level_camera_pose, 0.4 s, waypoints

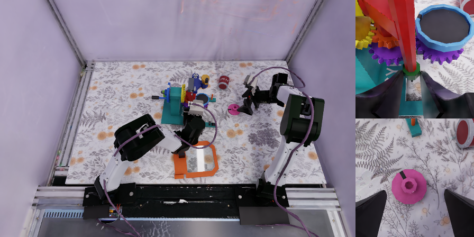R 293 895 623, -78 51 37, 41 -5 91, 83. L 58 894 571, 9 17 98, 99 5 -10, 22. Camera 965, -1 86 51, 100 1 0
R573724406422551537541495591083 L514723393509517598599505490022

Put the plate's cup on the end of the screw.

R573724404421550536541499591084 L514723393509517598599504490000
